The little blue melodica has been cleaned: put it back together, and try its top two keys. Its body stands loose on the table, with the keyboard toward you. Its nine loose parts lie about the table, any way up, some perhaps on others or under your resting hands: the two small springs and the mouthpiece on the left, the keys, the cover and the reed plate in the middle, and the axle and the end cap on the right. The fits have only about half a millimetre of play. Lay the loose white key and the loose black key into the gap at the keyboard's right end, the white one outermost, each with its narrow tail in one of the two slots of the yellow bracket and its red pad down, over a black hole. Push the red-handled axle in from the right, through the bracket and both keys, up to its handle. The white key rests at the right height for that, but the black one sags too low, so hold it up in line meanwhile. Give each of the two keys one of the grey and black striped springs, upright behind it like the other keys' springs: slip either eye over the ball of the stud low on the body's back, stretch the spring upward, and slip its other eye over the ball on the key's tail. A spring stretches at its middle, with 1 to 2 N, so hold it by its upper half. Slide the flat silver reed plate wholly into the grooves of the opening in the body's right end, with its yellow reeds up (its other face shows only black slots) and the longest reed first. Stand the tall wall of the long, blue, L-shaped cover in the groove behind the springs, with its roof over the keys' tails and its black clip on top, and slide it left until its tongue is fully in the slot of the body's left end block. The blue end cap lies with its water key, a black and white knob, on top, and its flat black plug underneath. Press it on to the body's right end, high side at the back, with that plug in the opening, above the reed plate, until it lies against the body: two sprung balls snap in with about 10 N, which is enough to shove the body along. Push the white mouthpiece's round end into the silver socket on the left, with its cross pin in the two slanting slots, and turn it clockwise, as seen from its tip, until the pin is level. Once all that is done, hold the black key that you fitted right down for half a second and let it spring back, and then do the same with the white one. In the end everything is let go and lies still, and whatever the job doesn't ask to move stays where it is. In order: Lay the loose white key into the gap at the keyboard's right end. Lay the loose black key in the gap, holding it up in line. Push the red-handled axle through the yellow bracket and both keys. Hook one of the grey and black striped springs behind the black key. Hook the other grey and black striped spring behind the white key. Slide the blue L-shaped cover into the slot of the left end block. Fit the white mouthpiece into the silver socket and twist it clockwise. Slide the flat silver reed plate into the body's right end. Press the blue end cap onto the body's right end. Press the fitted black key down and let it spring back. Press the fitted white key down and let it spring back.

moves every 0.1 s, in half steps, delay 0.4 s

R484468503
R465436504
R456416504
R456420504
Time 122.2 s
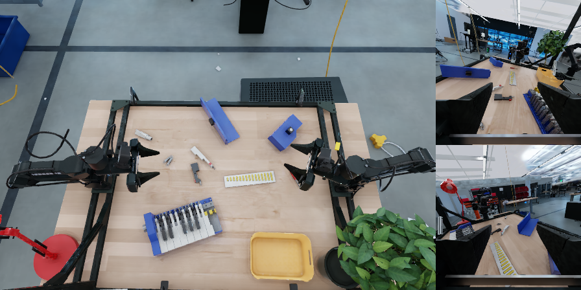C565 R556706338408501538538515591080 L446710334598514510513479403080

R457422506
R457426506
R473456503
R491488499
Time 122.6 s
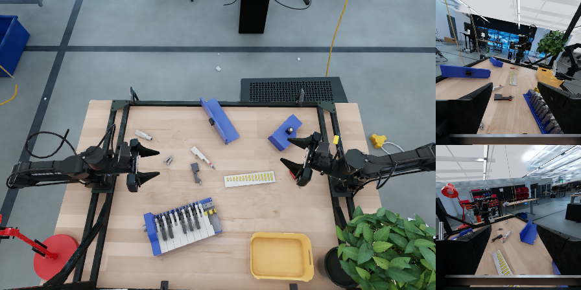C565 R548692339408501539538515591080 L446710334599514510513479403080

hold
hold
hold
hold
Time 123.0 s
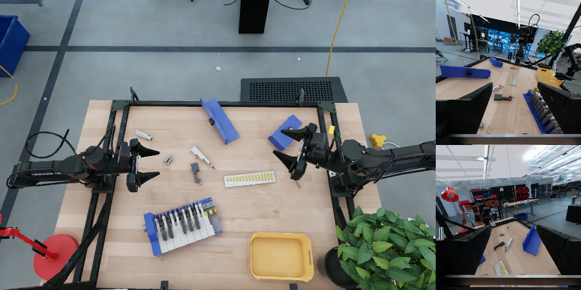C565 R542683339408503538538514591080 L446710334599514510513479403080

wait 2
R498502501
R492498501498500496500
R480502500497502493500
R470500500493502490500
R460504502492502486500
R451504503488504483500
R442514503489504479500
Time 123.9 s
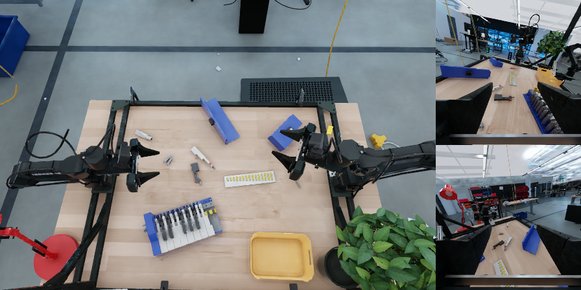C565 R541684339408506538539513591080 L446710334599514510513479403080

R434518504486506478500
R428526505485506476500
R423536507485508474500
R420548506486510473500
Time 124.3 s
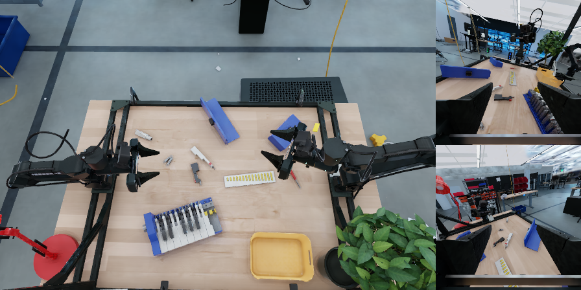C565 R531685340410519540543515589080 L446710334599514510513479403080

R420558506486510473500
R421564508485512474500
R423576513484514472500
R429584511486514473500
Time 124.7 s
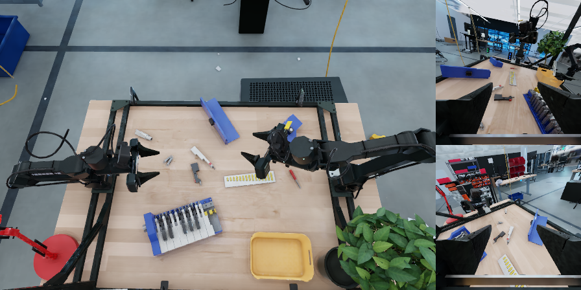C565 R516692341418539541550515585080 L446710334599514510513479403080

R436588512489514474500
R441590510489514474500
R450590511490514476500
R459588511491512480500
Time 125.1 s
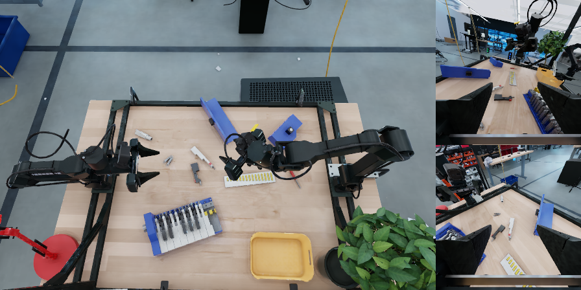C565 R501707343431558543560513579080 L446710334599514510513479403080

R468582512492512482500
R476572510494512485500
R483560505494510487500
R489546505496506491500
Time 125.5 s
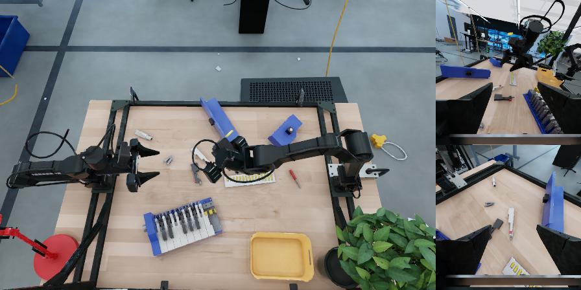C565 R491725345447572545569507572080 L446710334599514510513479403080

R493524503
R498510501
hold
hold
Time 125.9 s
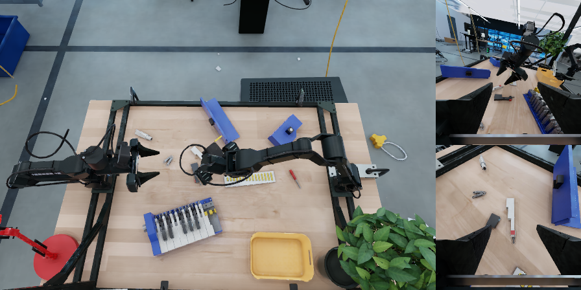C565 R487738346457578545574502567080 L446710334599514510513479403080

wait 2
R500506500500500500468
R498510501500502500468
R498512501500502500460
R500512500500500500476
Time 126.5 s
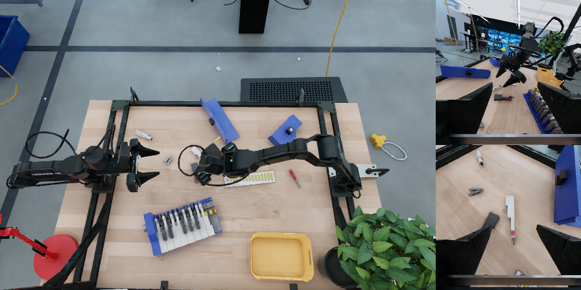C565 R487739346457578545574502567080 L446710334599514510513479403080

R501514502500500500487
R498512501
R498514501
R499510503
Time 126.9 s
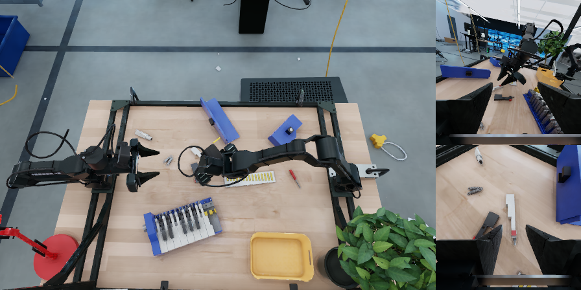C565 R486741346457578545575503566030 L446710334599514510513479403080

R497510503
R497512503
R496510506
R498506505
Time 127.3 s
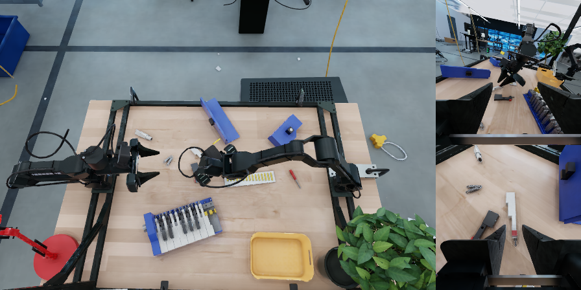C565 R486743346457578545575503566028 L446710334599514510513479403080

R497504503
R497506503
R496506506
R495506504
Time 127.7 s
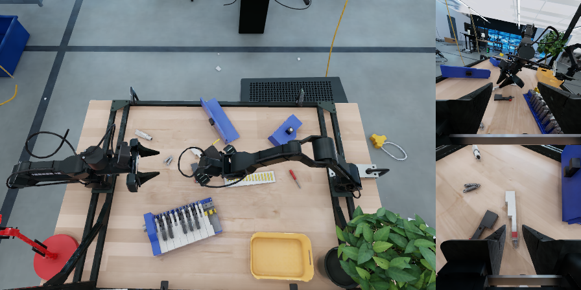C565 R485745347457578545575503566028 L446710334599514510513479403080

R495506504
R497504503
R496504502
R495504504
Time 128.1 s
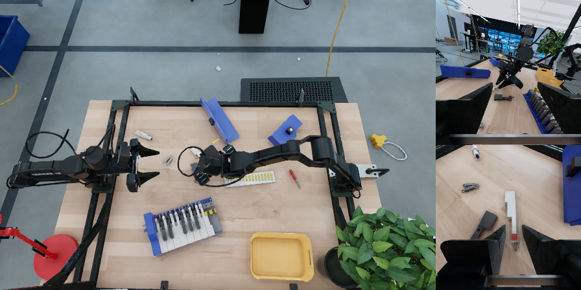C565 R485746348457578545575503566028 L446710334599514510513479403080

R495506504
R495506504
R495506504
R497506503
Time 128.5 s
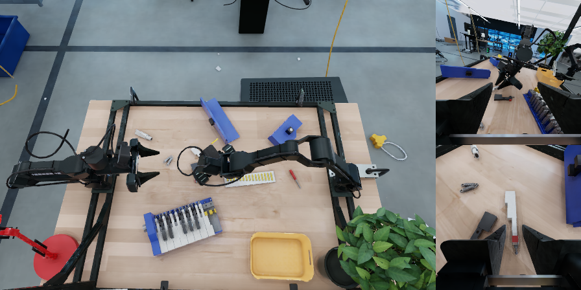C565 R484747349457578545575503566028 L446710334599514510513479403080

hold
hold
R499500498499500498472
R500500500501500497472
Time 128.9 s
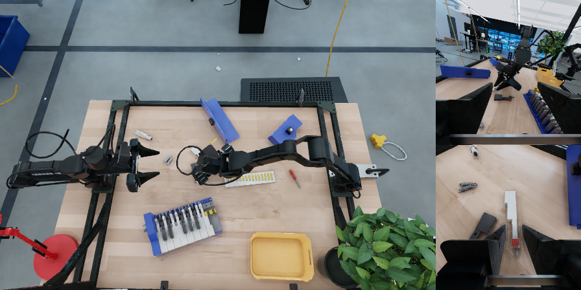C565 R484748350457578545575503566028 L446710334599514510513479403080

R500500500500500500484
R500498500501500502493
R501500502500500500493
R499500498500500500493
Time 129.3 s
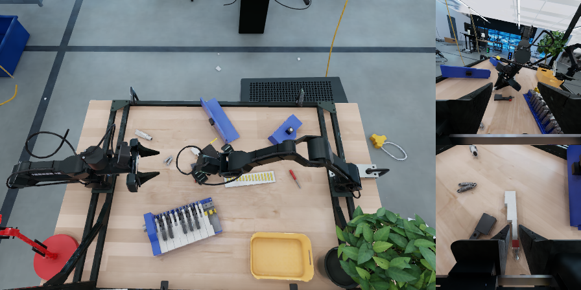C565 R483748350458579545575502566008 L446710334599514510513479403080

hold
hold
hold
hold
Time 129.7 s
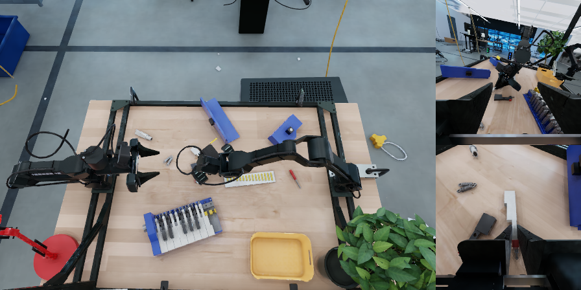C565 R484748350457578545575503566008 L446710334599514510513479403080

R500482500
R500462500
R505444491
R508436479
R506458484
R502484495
